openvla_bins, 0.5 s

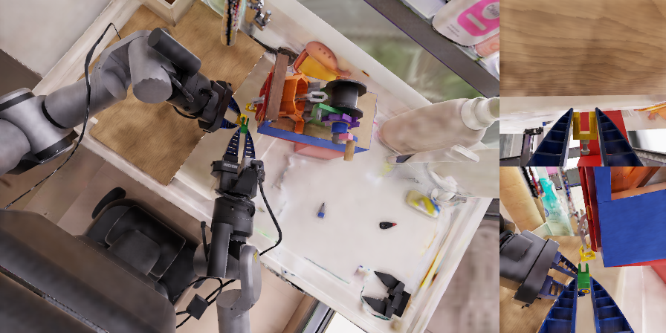R -18 -75 662, 10 -93 35, 93 21 31, 16. L -36 -124 728, 52 20 83, 31 -95 3, 29. Camera 743, 15 -8 -98

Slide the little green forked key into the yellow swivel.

128 128 128 128 128 128 0 134 119 129 117 122 107 0
